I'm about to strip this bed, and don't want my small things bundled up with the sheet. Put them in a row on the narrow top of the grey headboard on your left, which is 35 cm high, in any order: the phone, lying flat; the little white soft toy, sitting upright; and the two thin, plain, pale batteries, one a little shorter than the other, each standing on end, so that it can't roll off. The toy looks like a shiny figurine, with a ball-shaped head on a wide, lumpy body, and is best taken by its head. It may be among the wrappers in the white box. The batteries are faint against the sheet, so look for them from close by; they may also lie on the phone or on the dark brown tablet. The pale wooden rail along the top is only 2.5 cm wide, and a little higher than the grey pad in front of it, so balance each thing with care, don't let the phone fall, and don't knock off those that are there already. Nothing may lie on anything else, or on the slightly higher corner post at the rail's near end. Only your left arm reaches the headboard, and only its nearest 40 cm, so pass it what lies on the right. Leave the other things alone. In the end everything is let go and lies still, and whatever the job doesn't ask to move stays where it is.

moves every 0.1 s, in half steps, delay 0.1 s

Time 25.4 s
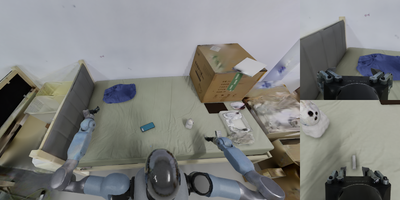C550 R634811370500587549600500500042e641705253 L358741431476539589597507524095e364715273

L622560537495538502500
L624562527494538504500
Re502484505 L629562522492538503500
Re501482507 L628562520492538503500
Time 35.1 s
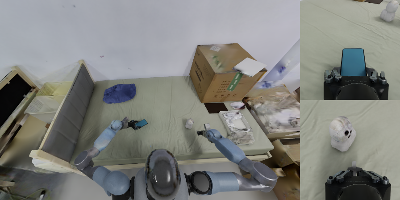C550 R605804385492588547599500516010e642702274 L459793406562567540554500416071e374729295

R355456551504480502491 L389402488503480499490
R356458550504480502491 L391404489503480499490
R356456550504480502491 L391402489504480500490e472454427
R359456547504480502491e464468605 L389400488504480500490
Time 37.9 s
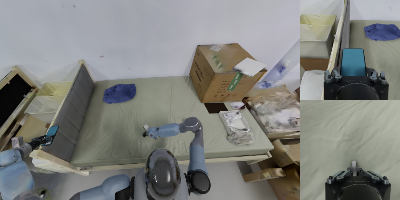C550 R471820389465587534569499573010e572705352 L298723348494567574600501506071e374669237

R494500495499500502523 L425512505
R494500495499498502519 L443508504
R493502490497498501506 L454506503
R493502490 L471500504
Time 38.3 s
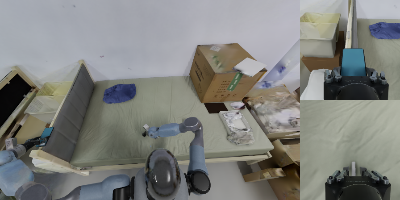C550 R471820390464587535569499573030e572705352 L286727348494567574600502507071e368676247

R495502491e503510499 L482496505
R495502491e504510500 L493490506e500496509
R495502491 L500490504e503492504
R496502494 L503492504
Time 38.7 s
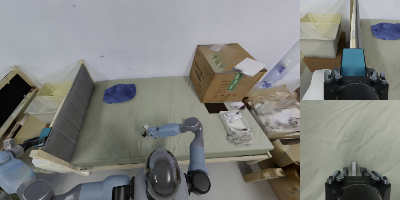C550 R471820390464587534569500573030e573706352 L283728348493567574600502508071e367678250

R498502495 L504490506
R498502495 L506488507
R498502495 L506488507
R498502495 L504490506
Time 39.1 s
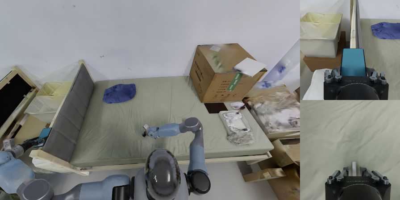C550 R471820390464587534569500573030e573706352 L284728348493567574600502507071e367677251

R498502495 L501494503
R498502495 L501496503
R496502494
R498502495
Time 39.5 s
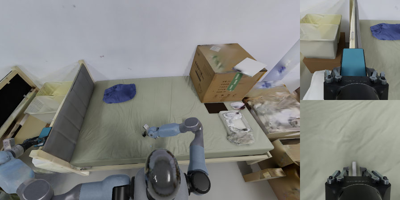C550 R471820390464587534569500573030e573706352 L284727349494566575600502507071e367677251

R498502495
R498502495
R498502495 L500504500
R498502495 L498508499
R498502495 L498514499
R498502495 L496518498500498500490
R498502495 L496520498
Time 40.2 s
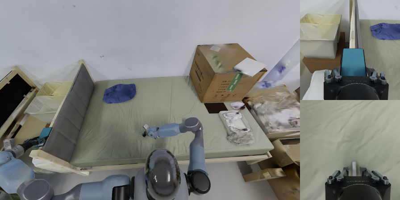C550 R471820390464587534569500573030e573706352 L283729348493566575600502508071e367678250

R498502495 L500522500
R498502495 L501520503
R498502495 L501516503
R498502495 L501510503
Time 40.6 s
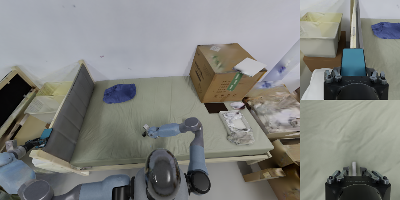C550 R471820390464587534569500573030e573706352 L283732348493566575600502508071e367679250

R498502495 L500510500
R498502495 L500510500
R498502495 L500508500
R498502495 L502508501
R498502495 L500510500
R498502495 L500508500
R498502495 L500508500
R498502495 L501508498
R498502495 L501508498
R498502495 L501506498
R498502495 L501506498
R498502495 L501506498
R498502495 L501506498
R498502495 L501504498
R498502495 L501504498
R498502495 L501506498
R498502495 L501506498
R498502495 L501504498
R498502495 L501504498
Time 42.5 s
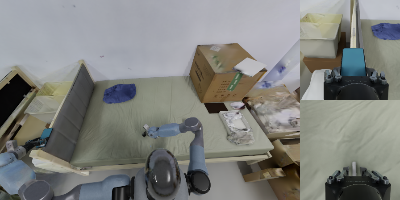C550 R471820390464587534569500573030e573706352 L283732349493565576600502508071e367679250

R498502495 L501508498
R498502495 L501508498
R498502495 L501510498
R498502495 L501512498
R498502495 L501512498
R498502495 L501512498
R498502495 L501512498
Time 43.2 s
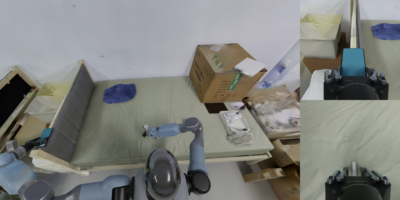C550 R471820390464587534569500573030e573706352 L283732349493565576600502508071e367679250

R498502495 L501512498
R498502495 L501512498
R498502495 L501512498
R498502495 L501512498
R498502495 L501512498
R498502495 L501512498
R498502495 L501512498
R498502495 L501512498
R498502495 L501512498
R498502495 L501512498
R498502495 L501508498
R498502495 L501502498
R498502495 L501504498498500499517
R498502495 L501504498498500499517
R498502495 L501504498498500499515
R498502495 L499490502503500499505
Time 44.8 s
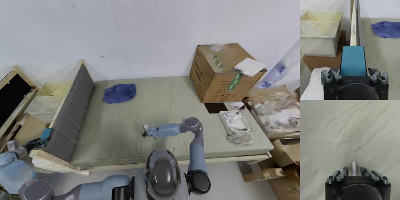C550 R471820390464587534569500573030e573706352 L283734348493567574600502508087e367680250

R498502495 L499488502
R498502495 L499488502
R498502495 L501490503
R498502495 L500490500
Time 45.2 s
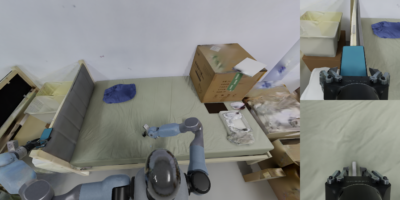C550 R471820390464587534569500573030e573706352 L283734349493566575600501508087e367680250

R498502495 L500494500
R498502495
R498502495
R498502495
R498502495
R498502495
R498502495
R499496493 L501494498
R502488492 L500490496
R504466491 L506476492
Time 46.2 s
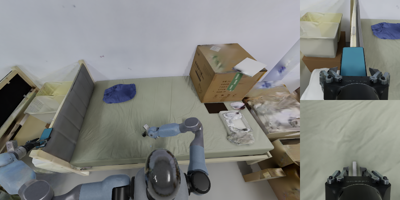C550 R471820388464587533568500573030e574705352 L283732348493566575600501508087e367678249

R507446494 L512468488
R515420505503502504513 L535456487
R525410503503506504513 L555454490
R550414517505514503527 L582466499498502499492
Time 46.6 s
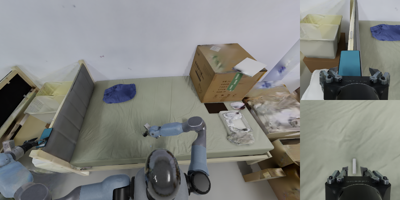C550 R476809387465588533570501571041e580699350 L289723346493565575600502508087e371672243

R566424524505518503520 L601484505496504498492
R597444543505528503530 L611524517495510496484
R610454553505534503520e570468464 L610554525494514493488
R621462557506538501530e569474461 L599594533494516489482
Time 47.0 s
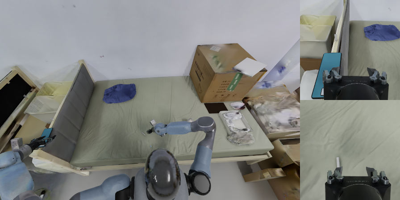C550 R495799393472587540583500556075e594693344 L308725348498567574600500504071e376666235

R624462560506538501521 L587610536494518489487
R627466555505538503521 L580624537493520488481e476526533
R627464555506540501511 L575622537492520489487e474532541
R627464535506540501506 L576626536490520489486
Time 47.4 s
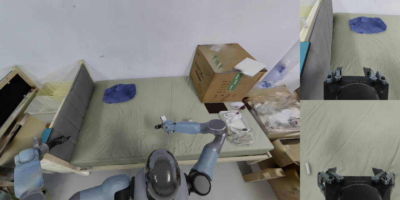C550 R525794403487586550596499527102e609690333 L326750356514570570599491489048e372672239

R627464522506538501500 L578624536490520489491
R629468498505536503500 L586612538492522489495
R630466486505536503500 L594600539493524492500
R630466472504536500500 L604584542495526496500
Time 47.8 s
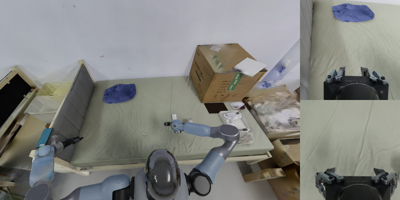C550 R549790402499585553600499504102e621690322 L341770363527572564596485477042e367682246

R629466470506534501500 L617574543497530496500
R627466469505534503500 L622566546497532496500
R633468470505536503500 L628564547497532496500
R612468477506532501500 L628560547497530496500
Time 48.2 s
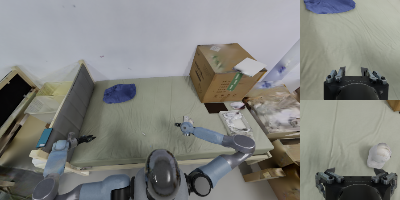C550 R576786394512584553598499479102e632691305 L364784371541573554589483457042e364695254

R600472480504528500500 L628558547497532496500
R567476489504518500500 L630548547499534497500
R549480494504512500500 L628540547500534500500
R520484500504506500500 L632530539503536504500
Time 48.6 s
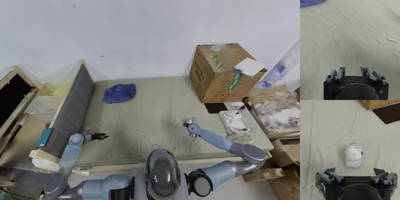C550 R591783390520583551593499465102e637694294 L389796379553575541576481438042e364713264

R506486505 L638524536505540504500e521588558
R498488508 L641520528503544508500e527584565
R500488509 L648516527505544509500
R500488509 L645508526507546510500
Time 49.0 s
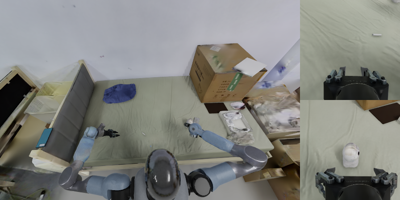C550 R592783390521583552593499463102e638694292 L416802384558578525555487417042e369729277

R499490506 L640510521506548511500
R500494504 L630508519508550517500
L624504514510554520500
L614498507512558526500
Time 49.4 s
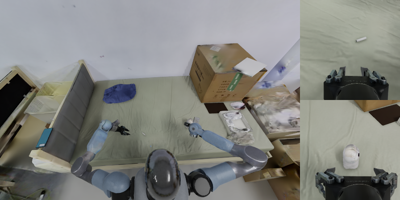C550 R592782391521583552593500463102e638694292 L442805386554584509523496403042e377735295

L609496502512558530500
L593490504513558533500
L581488507515558534500
L554484512516556536500e544444585
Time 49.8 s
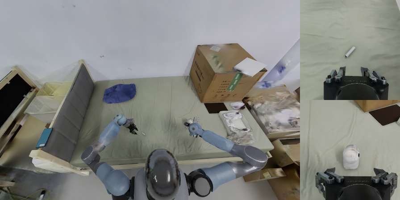C550 R592782391521583552593500463102e638694292 L458805387533594498481505402042e387733312

L540480514515556538500e542430579
L513478519517552543500
L511478518518550542500
L513496510515542534500
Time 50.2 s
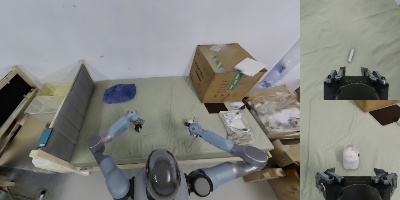C550 R592782391521583552593500463102e638694292 L462802390505600502445505417042e395723326

L515512505511534527500e533452538
L514532493507522519500e524458529
L512538493505514513500
L510538489502506505500
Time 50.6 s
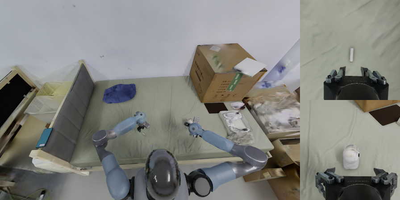C550 R592782391521583552593500463102e638694292 L464806391491599509431500428042e401717332

L514532489
L506518492e506482507
L504508495e506476507
L498498504
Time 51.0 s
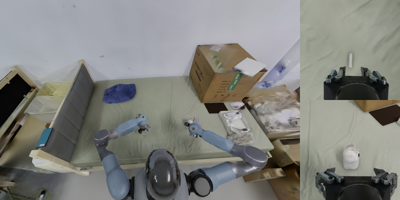C550 R592782391521583552593500463102e638694292 L465810389491599508430500428042e402716333

hold
hold
L504500500
hold
hold
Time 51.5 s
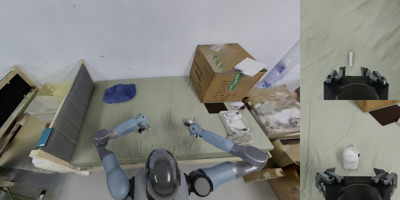C550 R592782391521583552593500463102e638694292 L466810389491599509430500428042e402715333

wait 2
R503506508 L517518492
R505510518 L532538484
R512526536 L530542479499500502494
R518538552 L519534482499498502494e522488515
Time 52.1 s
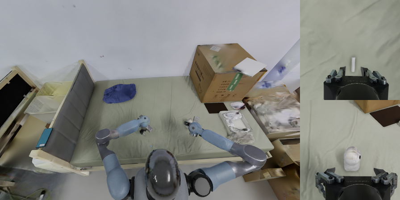C550 R592783395520582553593501464102e637693296 L471815387491599509431500428040e405716335

R526548558497504496500 L513520491500500500493e517476515
R528554559499506497500 L504510497
R526558549 L502508501501500503495
R528560540 L503510499
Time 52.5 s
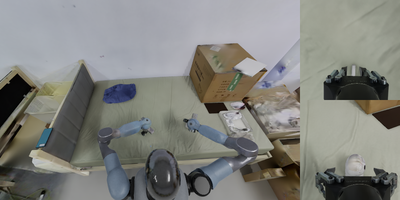C550 R595792408522582553593500462102e633693305 L473818386491599509431500428033e407714337

R522552528 L497512501500498500495e508484506
R518542519 L496512500e506480507
R513530510 L495512502499500502469
R509520504 L496512500499500502470
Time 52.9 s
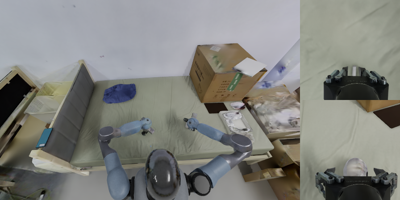C550 R598799413522582553592500462102e630694310 L474819386491599510431501428019e408712338

R504512500498500499460 L493510497499500502480
R504508497498500499460 L493508497499500502490
R502506496498500499460 L495508497499500502490e503486504
R502506496498500499460 L495508496499500502490e503486504
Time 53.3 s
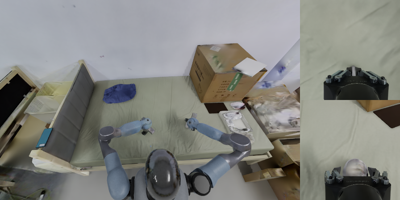C550 R598800413522582553592499462062e630695311 L474819386491599510431501427010e409711338

R502506496498500499460 L493508497
R503506495498500499460 L493508497
R503506495497500501460 L493508497
R502504496497500501460 L495508497
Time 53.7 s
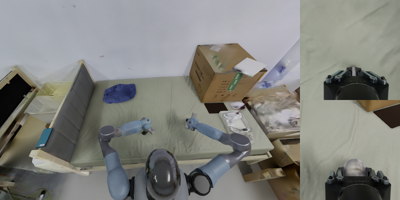C550 R598800413522582553593499462054e630695311 L474819386490599510431500428010e409710338

R502504496500500500460 L495508497
R502504496 L493508497
R502502496 L493508497
R501502498 L493508497
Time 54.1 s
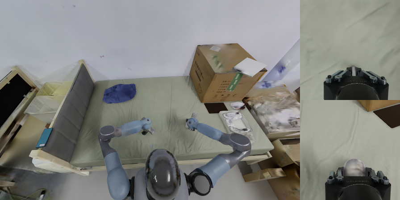C550 R598800413522582553593499462054e630695311 L474819386490599510431500428010e409710338

L495508497
L495508497
L493508497
L496498498
L502486501
L504468502501500498490
L506454505
L523436513503496488490e485464493
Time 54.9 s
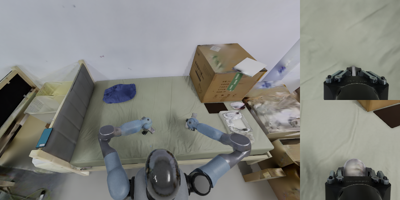C550 R598800413522582553593499462054e630695311 L475813386493599509431502427010e408707338

L543426522506492478490e480468491
R501494498 L564418539510488465490
R501488498 L584420542512484455490
R496466500 L601424549514482447490
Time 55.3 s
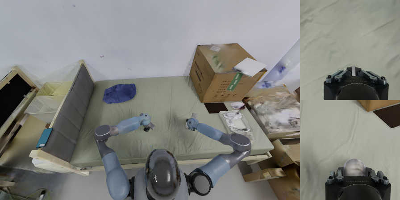C550 R599800413522582552592499462054e630694310 L488799393513598516440521423010e404706335

R489448504500498500490 L612430548514482442490
R462428515502488501490 L600430551514478442490
R438416524505480503490 L586428551515478445490e482572476
R401422527506470501490 L554420558514474447490e477572469
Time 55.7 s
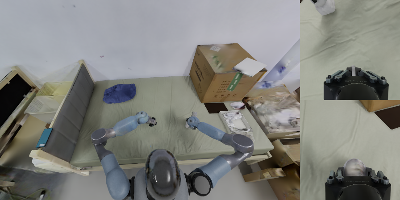C550 R591790412518584552596498471054e630691310 L511782405551580533470552420010e398716330

R377432527506462501490 L530414563513472449490
R357440528505456503490 L492404574513468453490
R357442528505456503490 L473400576514466456490
R355444527504456502490 L456396581514464456490
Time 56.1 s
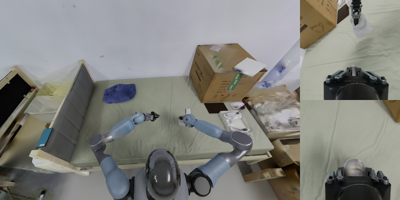C550 R565782415500584555600499501054e625687316 L511761421564555554509564424010e394727324

R355442527504456502490 L452398579514464456490e487554465
R359444527505456503490 L437404574512462459490e491554467
R361446523505456503490 L430414565510464460490
R364462507506458501490e447458544 L412422556512464466490
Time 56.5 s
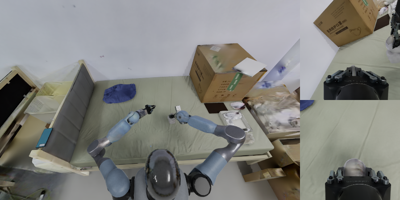C550 R537775417482584552595500532054e616682325 L499741437559530575546563438010e391735317

R363472496506458501490e443456542 L398434548510464469490
R370494472504456500490 L380448535508466473490
R374506459504456502490 L369454530507466477490
R371518444501456503490 L363458529506464478490
